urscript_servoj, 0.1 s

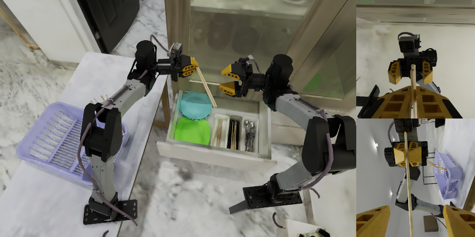R joints -1 92 56 30 -79 88, 369 -148 270, 19 98 -1, -7 0 -100, 62. L joints -24 123 98 25 70 -92, 433 -53 282, -6 -100 -1, 3 -1 100, 3. Camera -87 43 860, 47 -2 -88, -9 -100 -2
servoj([-0.0112, 1.6137, 0.9714, 0.5292, -1.3745, 1.5291]) # right
rq_move(88) # right
servoj([-0.4256, 2.1520, 1.7137, 0.4307, 1.2190, -1.5976]) # left
rq_move(247) # left

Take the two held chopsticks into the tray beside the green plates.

servoj([-0.0101, 1.5799, 0.9885, 0.5024, -1.3800, 1.5086]) # right
rq_move(87) # right
servoj([-0.4281, 2.1715, 1.7346, 0.4318, 1.2441, -1.5967]) # left
rq_move(255) # left
